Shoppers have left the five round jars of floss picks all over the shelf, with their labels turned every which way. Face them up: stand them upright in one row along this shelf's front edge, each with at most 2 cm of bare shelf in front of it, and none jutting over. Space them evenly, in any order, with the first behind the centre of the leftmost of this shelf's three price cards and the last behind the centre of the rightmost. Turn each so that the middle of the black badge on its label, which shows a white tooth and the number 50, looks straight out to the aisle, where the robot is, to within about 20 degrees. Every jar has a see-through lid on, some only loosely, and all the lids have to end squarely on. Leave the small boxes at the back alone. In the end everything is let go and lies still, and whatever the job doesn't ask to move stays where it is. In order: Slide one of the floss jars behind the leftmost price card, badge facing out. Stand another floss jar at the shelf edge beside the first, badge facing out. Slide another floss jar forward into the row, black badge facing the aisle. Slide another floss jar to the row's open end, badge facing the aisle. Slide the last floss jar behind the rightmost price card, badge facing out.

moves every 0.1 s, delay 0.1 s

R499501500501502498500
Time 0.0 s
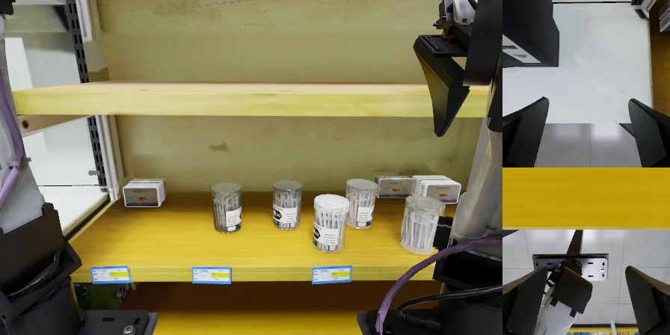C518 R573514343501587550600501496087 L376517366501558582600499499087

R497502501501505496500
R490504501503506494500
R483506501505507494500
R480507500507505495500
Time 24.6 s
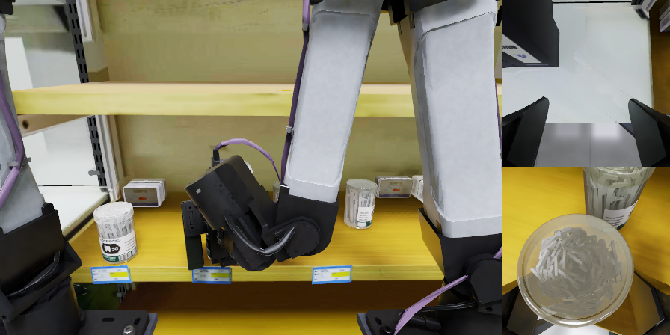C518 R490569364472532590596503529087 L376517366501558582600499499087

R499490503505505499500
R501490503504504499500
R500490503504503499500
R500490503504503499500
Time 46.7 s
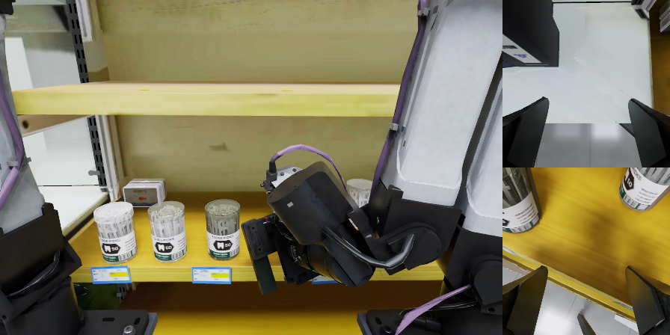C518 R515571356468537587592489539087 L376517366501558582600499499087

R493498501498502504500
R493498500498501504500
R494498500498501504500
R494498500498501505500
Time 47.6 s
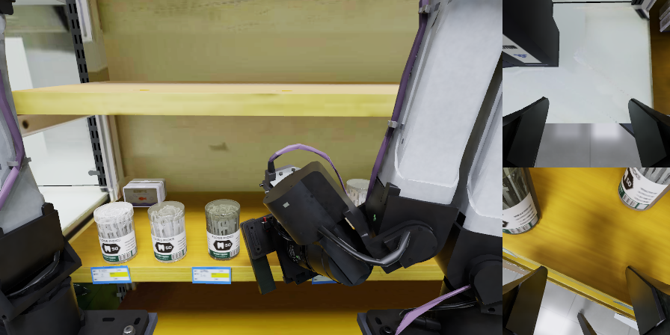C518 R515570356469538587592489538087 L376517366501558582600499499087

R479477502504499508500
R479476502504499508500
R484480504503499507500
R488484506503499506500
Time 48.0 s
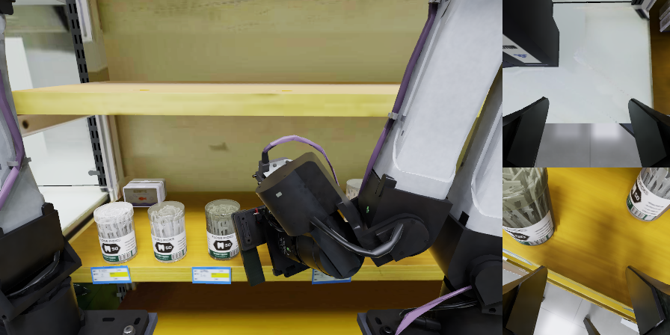C518 R510567356466535587592493538087 L376517366501558582600499499087

R493488512502501505500
R495489517501501504500
R498489525501503505500
R498488530501502506500
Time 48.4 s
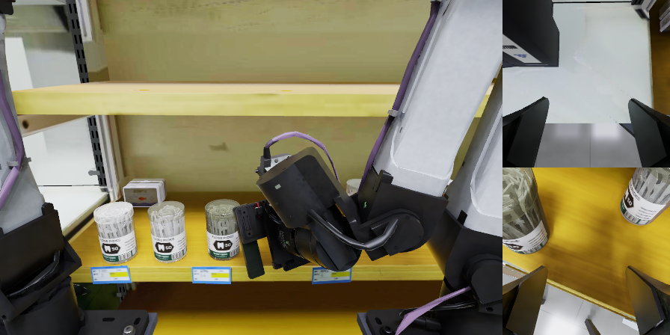C518 R513567360471536589594493534087 L376517366501558582600499499087

R497486534503502507500
R496485536504501508500
R494482539506499510500
R493479542507497512500
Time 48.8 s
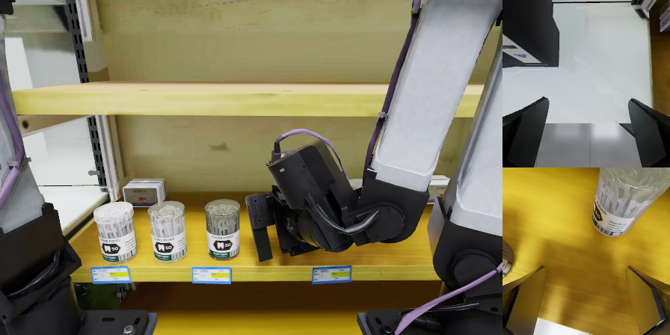C518 R518568369479538590597494525087 L376517366501558582600499499087

R491478542508496513500
R489479541509495512500
R485480536509494511500
R485482533509495509500
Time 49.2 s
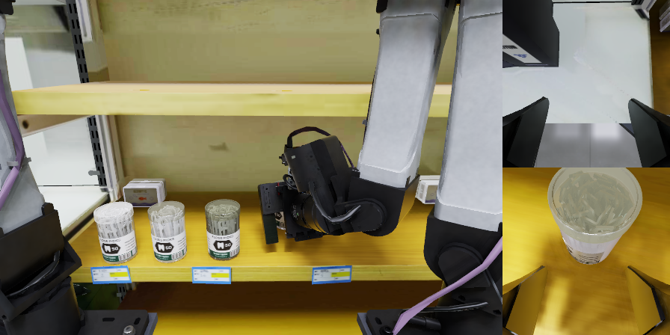C518 R522569380482537591598500520087 L376517366501558582600499499087

R484481528510494508500
R483481527510494508500
R487484521508495506500
R492488517506497504500
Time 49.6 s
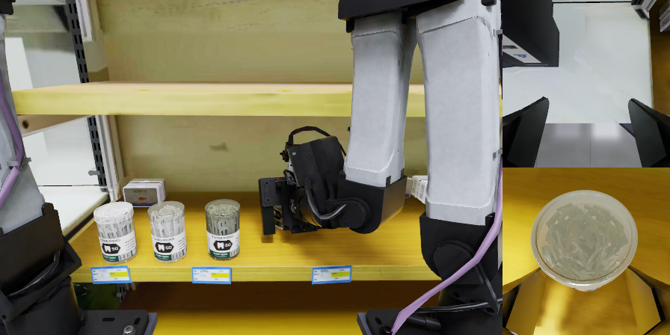C518 R521569387481534592598504519087 L376517366501558582600499499087

R493489511506497503500
R493489509506497503500
R492489507505497503500
R493489507505497502500
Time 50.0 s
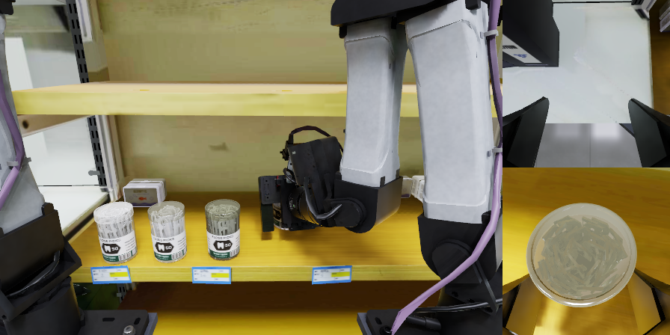C518 R521569389480533592598505519087 L376517366501558582600499499087

R493489507505497502500
R493489506505497502500
R493489506505497502500
R495490505504498502500
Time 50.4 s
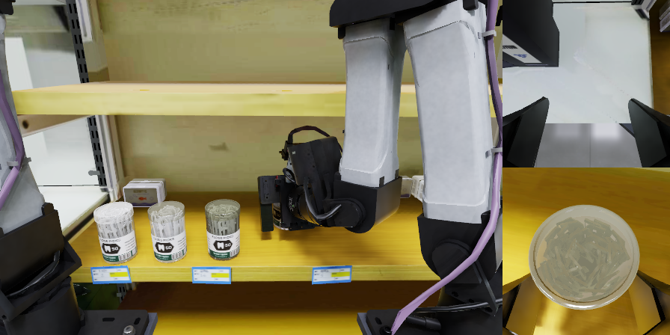C518 R520569389479532592598505520087 L376517366501558582600499499087

R496491505503499502500
R498494503
R499496501
R500497500
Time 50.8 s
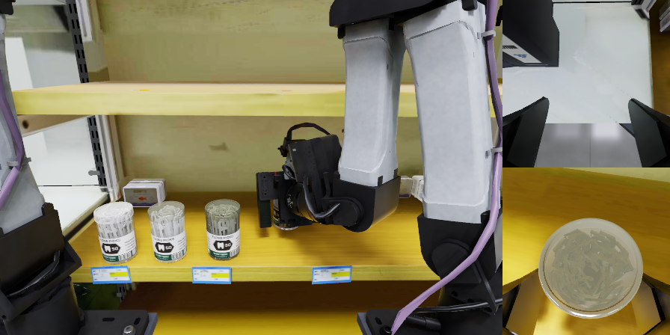C518 R519567390477530593597506522087 L376517366501558582600499499087

R500498500
R500498500
R500498500
R500498500
R500498500
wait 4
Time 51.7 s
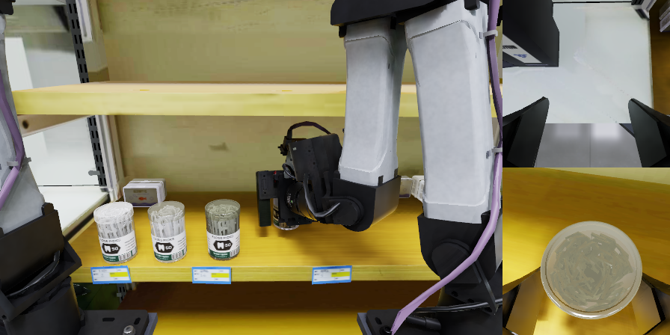C518 R519566390477529593597507522087 L376517366501558582600499499087

hold
hold
R500501499500499501460
R499501499500499501460
R504500500501501496473
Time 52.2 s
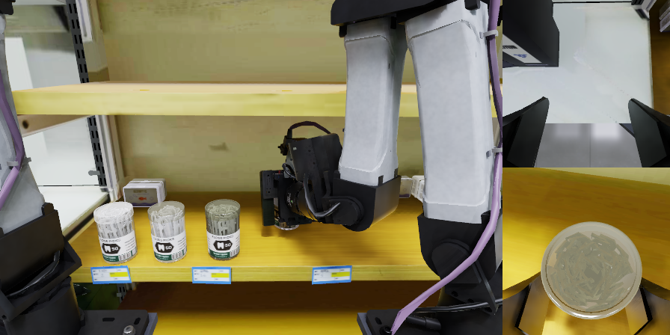C518 R519566390477529593597507522065 L376517366501558582600499499087

R508500500502503491488
R494494493503489494488
R480488486504476497488
R471488472504460499490
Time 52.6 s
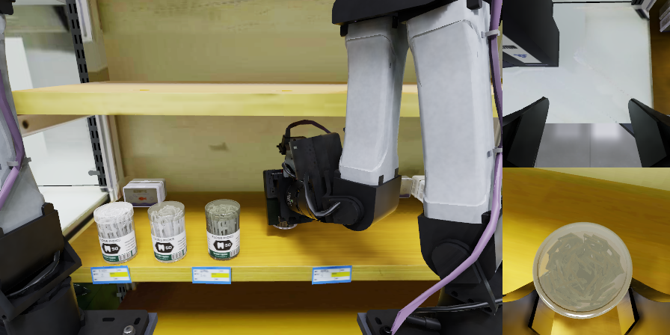C518 R518565390474528593596503526057 L376517366501558582600499499087

R466491461504449500490
R470500452502446499490
R472505446500445500490
R476504440499445501490
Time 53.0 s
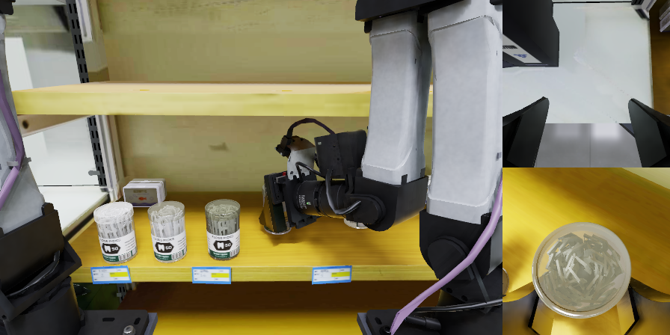C518 R513565382440529574578504562057 L376517366501558582600499499087

R480503436498446501490
R485502441500454501490
R490504447502462500490
R497510461499476499490
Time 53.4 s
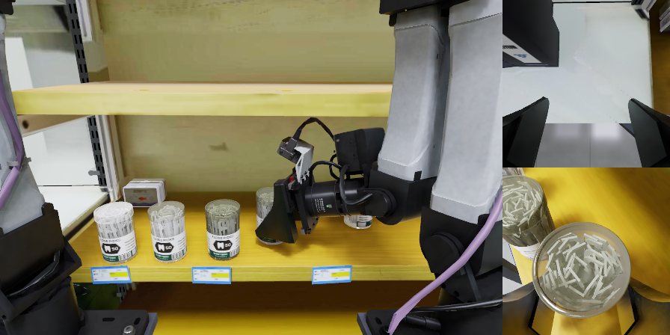C518 R509563371413526542545503589057 L376517366501558582600499499087

R501513474496488499490
R502511483496494499490
R502510487496496499490
R502509489496497499490
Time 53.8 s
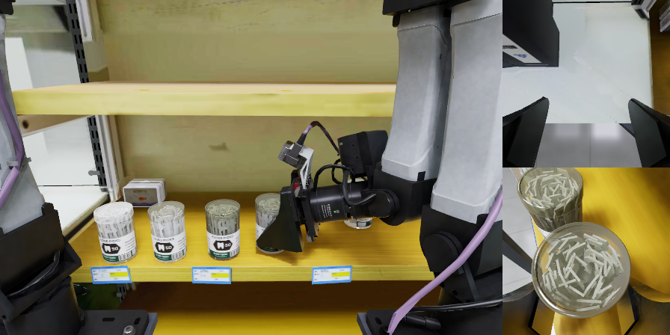C518 R508564366408525531533502594057 L376517366501558582600499499087

R502509490496497499490
R502509490496498499490
R502509490496498499490
R501508491497498499490
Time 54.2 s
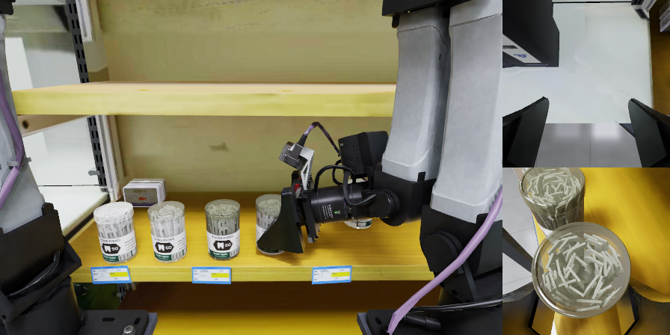C518 R509564365408526531532503595057 L376517366501558582600499499087

R500504495
R500501498
hold
hold
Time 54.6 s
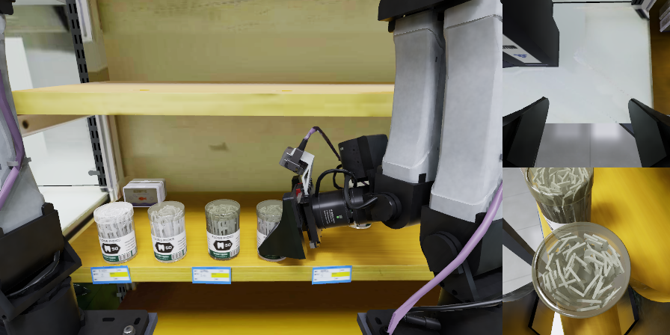C518 R509566364408527529531505595057 L376517366501558582600499499087

hold
hold
R501501498499499499531
R501501496498498499531
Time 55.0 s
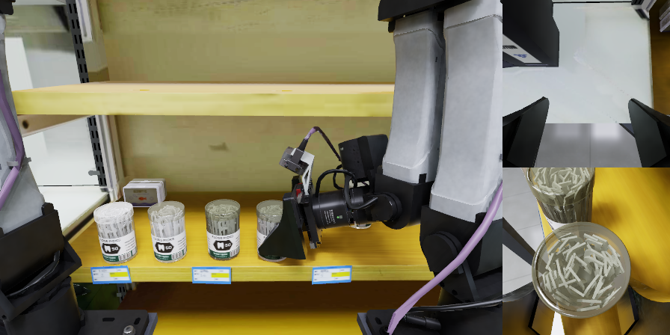C518 R509566363408527528531505595060 L376517366501558582600499499087

R507504484491494499524
R513507473484491499500
R524504472483493501500
R530501473482496502500
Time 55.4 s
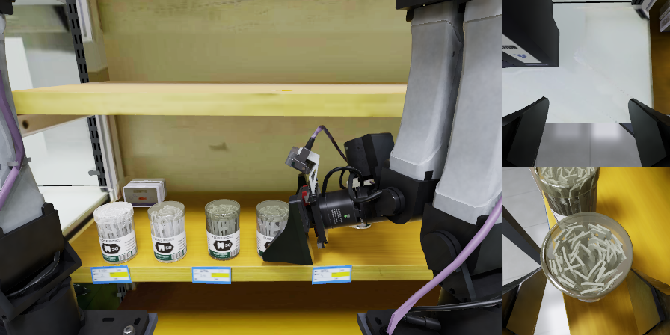C518 R513565361407528524527510596087 L376517366501558582600499499087

R538498485486504503500
R542494494490510504500
R544495502494516504500
R543495505497519504500
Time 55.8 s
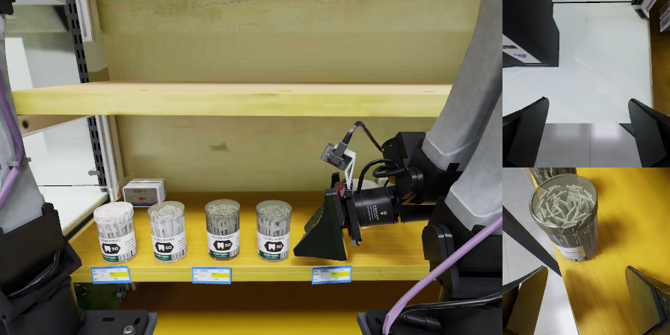C518 R529564363411526538543514589087 L376517366501558582600499499087

R542498503498520503500
R543500502499522503500
R549499509503523500500
R554498517507525497500
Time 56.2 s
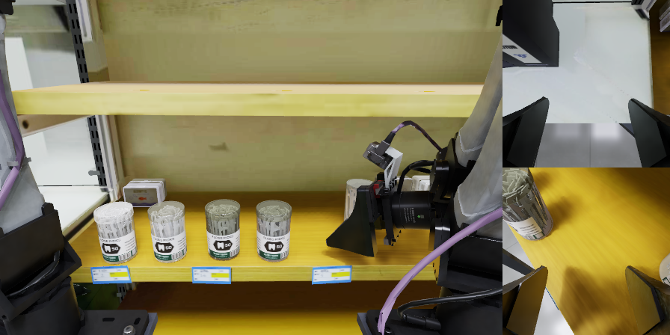C518 R547564367427525564567510573087 L376517366501558582600499499087

R553495525507521495500
R550493530507518494500
R531497520502511498500
R518500512499507500500
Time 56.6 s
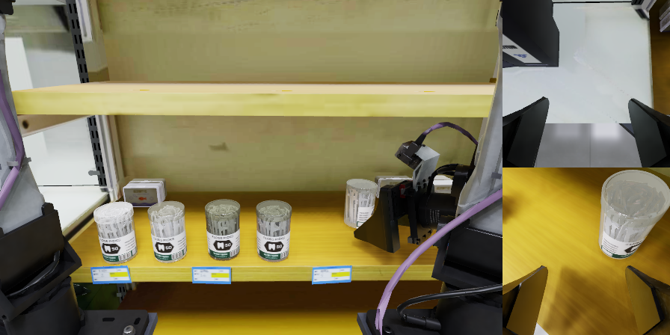C518 R559564372441523578580504560087 L376517366501558582600499499087

R510500507498504501500
R507500505497503501500
R506500504497502501500
R505500503497502501500
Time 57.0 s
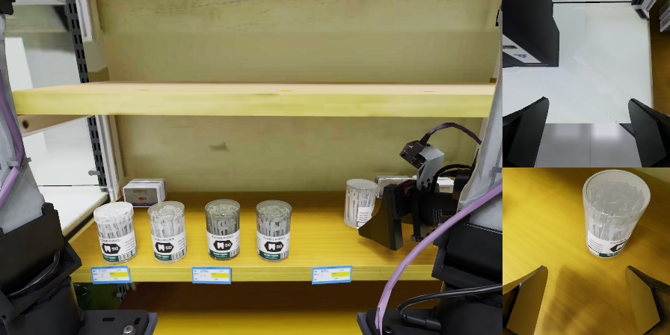C518 R561564373443522579582502558087 L376517366501558582600499499087

R505500503497502501500
R505500503497502501500
R504500503497502502500
R502501501497502502500
R499502499497501503500
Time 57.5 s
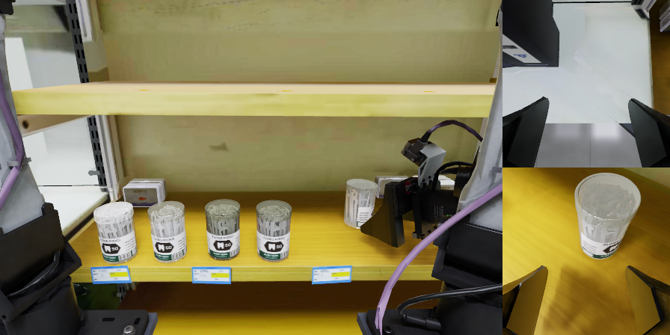C518 R563563375445523580582502557087 L376517366501558582600499499087

R499502498497501502500
R499502499
hold
hold
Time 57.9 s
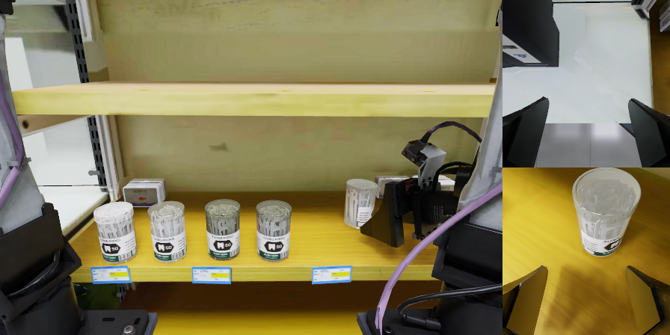C518 R563564374445524580583505555087 L376517366501558582600499499087

hold
hold
R503499511500501498500
R507499522498504496500
R505499538497505494500
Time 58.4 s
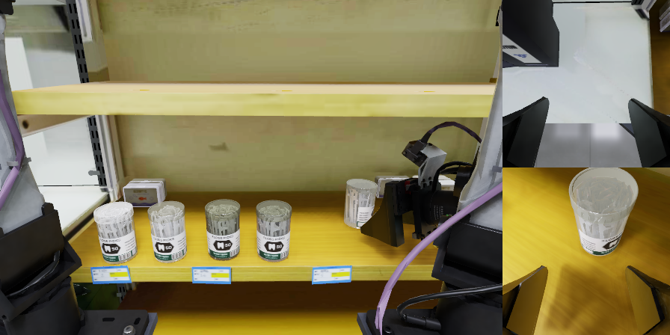C518 R563565376446526580584508554087 L376517366501558582600499499087

R503497549498506492500
R497498546500506493500
R495498539501506494500
R491499524502502496500
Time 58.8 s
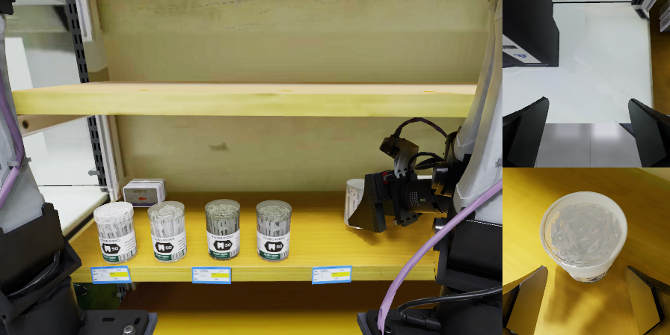C518 R560566386447533578584507554087 L376517366501558582600499499087

R489499516502498497500
R493497510503498497500
R497497508504499497500
R500496506504500498500
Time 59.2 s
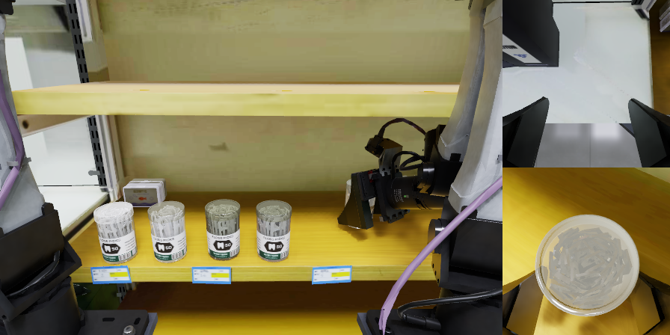C518 R557567390446536576583508555087 L376517366501558582600499499087

R500496506504500498500
R500495506504500498500
R500495506504500498500
R500496505504499498500
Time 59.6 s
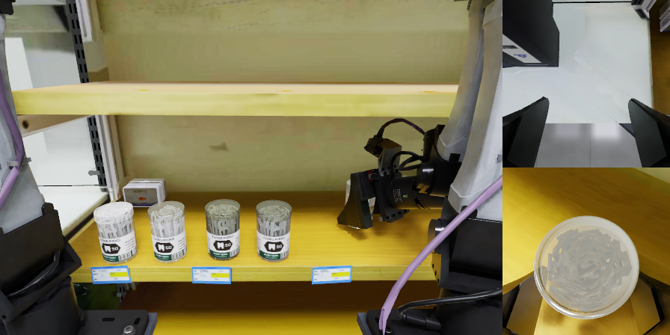C518 R557567390447535577583507555087 L376517366501558582600499499087

R500497503503499498500
R500498502
hold
hold
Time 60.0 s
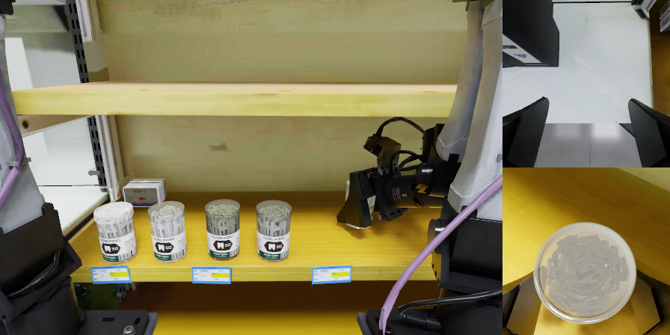C518 R557567391447534577583505555087 L376517366501558582600499499087

hold
hold
R500500500501500500460
R500500500501500500460
R499500498499500500473
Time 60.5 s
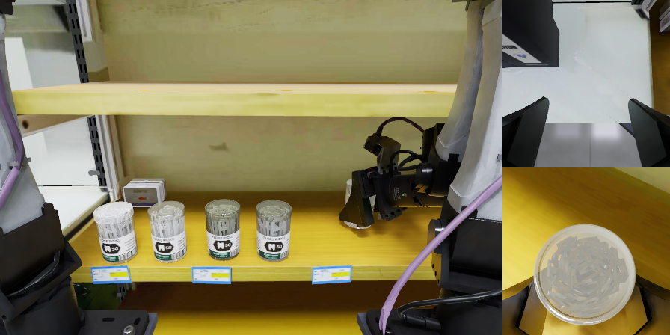C518 R557566391447534578583504555064 L376517366501558582600499499087

R499500495497499501489
R499492503499508501489
R500485510502517501489
R494485510503522502490
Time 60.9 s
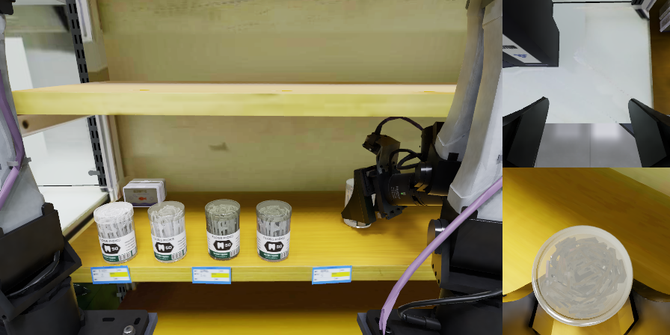C518 R556565393450535580585503552057 L376517366501558582600499499087

R492489506504525503490
R492495502502525503490
R494495501502524503490
R497494501502524503490
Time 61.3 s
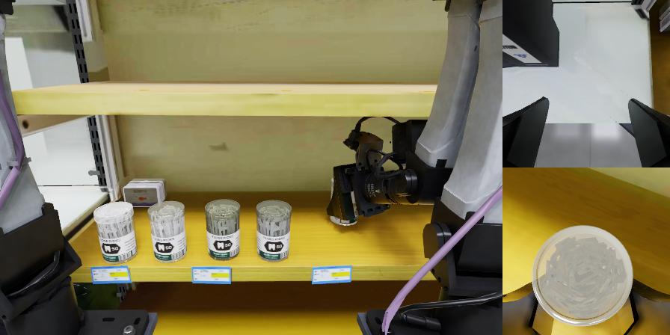C518 R549565392461535585591502541057 L376517366501558582600499499087

R498493499503524503490
R500493497503524503490
R502493496503524502490
R505495492502525502490
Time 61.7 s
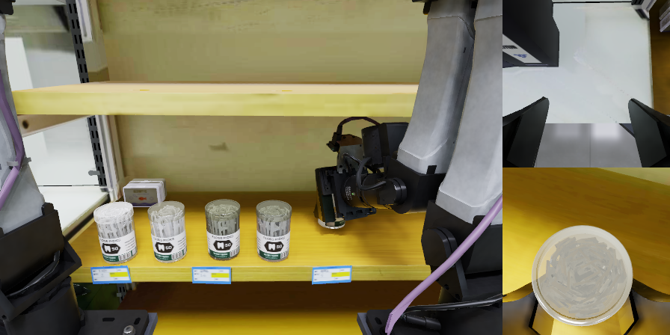C518 R542566391476537590597502526057 L376517366501558582600499499087

R507498489501525501490
R509501485501525501490
R512503483500526501490
R516503480500527500490
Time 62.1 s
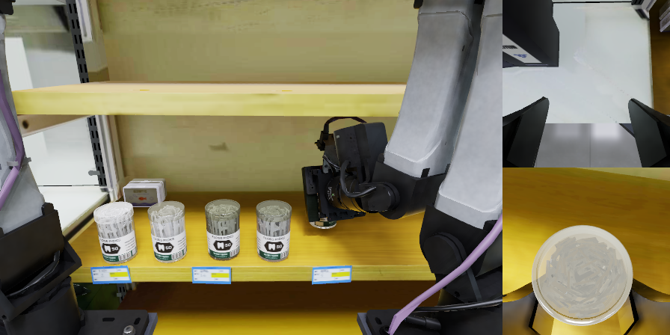C518 R539565388488535593599501513057 L376517366501558582600499499087

R519501478501528500490
R531501471501533498490
R541504463501539496490
R544504462501538496490
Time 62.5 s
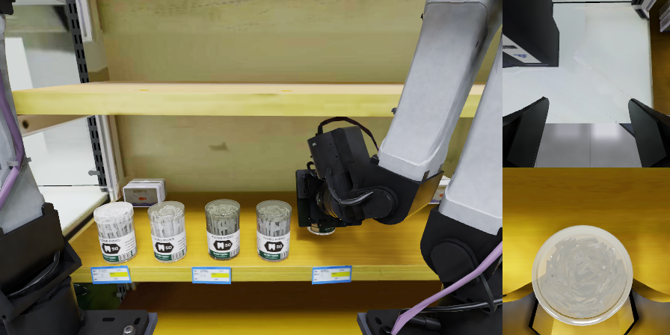C518 R538565380509535593600500490057 L376517366501558582600499499087

R542502464501536495490
R536498471502531496490
R531496475503527497490
R532496476503525497490
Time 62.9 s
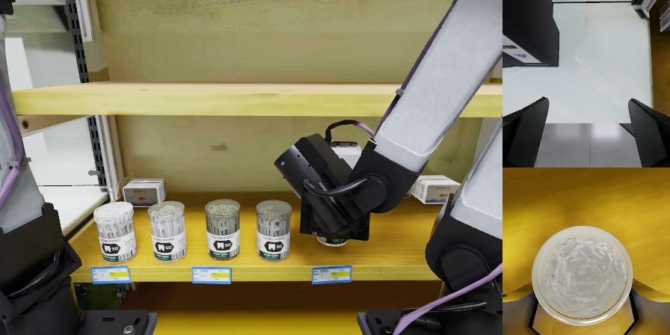C518 R541565372531536588594502466057 L376517366501558582600499499087

R533495476503524496490
R531496478503522495490
R529496480504520495490
R528498482503518494490
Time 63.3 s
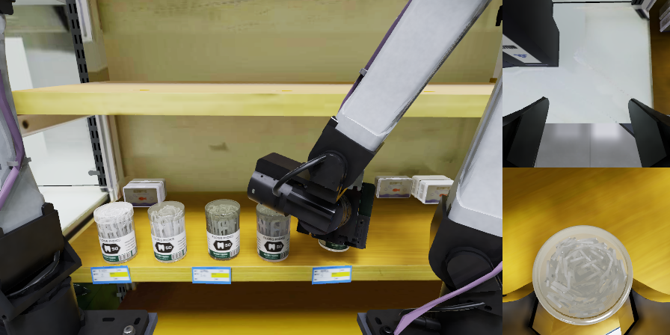C518 R542566368546538580585507448057 L376517366501558582600499499087

R525498485502516494490
R522499488499511492490
R519501490497506491490
R518501490496503491490
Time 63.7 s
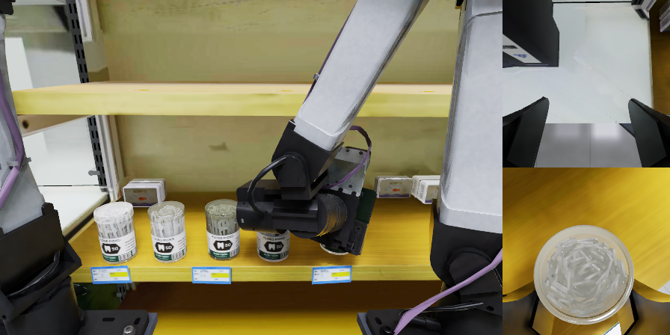C518 R542566367554535576579510440057 L376517366501558582600499499087

R518501490496502491490
R518501490496502491490
R518501490495502491490
R518501490495502491490
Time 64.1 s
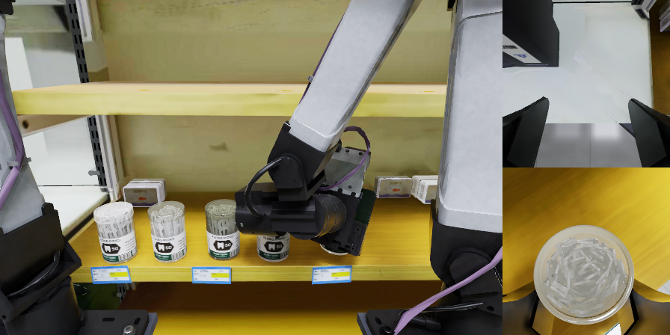C518 R542566367555534576579510439057 L376517366501558582600499499087

R518501490495502492490
R518501491495501491490
R516501491494501492490
R515501492495501493490
